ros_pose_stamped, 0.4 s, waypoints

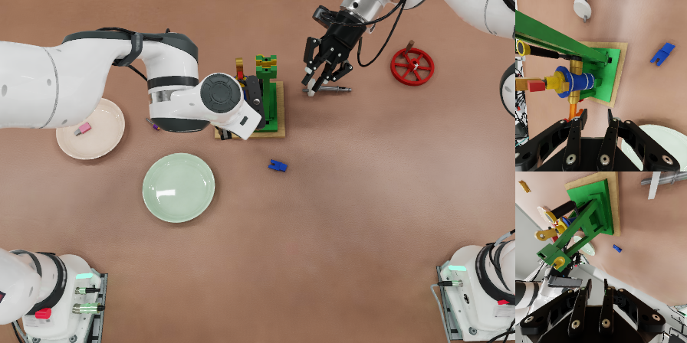R 440 -113 220, -68 55 -48, -24 -79 -57, 30. L 410 115 123, 35 9 -93, -92 -15 -36, 45. Camera -66 13 1039, 33 1 -94, -2 -100 -2
right_pose: {position: {x: 0.4404, y: -0.1132, z: 0.2199}, orientation: {x: -0.862, y: -0.008, z: 0.390, w: 0.324}}
right_gripper: {position: 0.0298}
left_pose: {position: {x: 0.4096, y: 0.1147, z: 0.1234}, orientation: {x: -0.752, y: 0.633, z: -0.108, w: 0.151}}
left_gripper: {position: 0.0454}

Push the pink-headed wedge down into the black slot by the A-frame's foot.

right_pose: {position: {x: 0.4407, y: -0.1130, z: 0.2198}, orientation: {x: -0.862, y: -0.007, z: 0.390, w: 0.325}}
right_gripper: {position: 0.0292}
left_pose: {position: {x: 0.4189, y: 0.3065, z: 0.1368}, orientation: {x: -0.825, y: 0.554, z: -0.006, w: 0.112}}
left_gripper: {position: 0.0459}
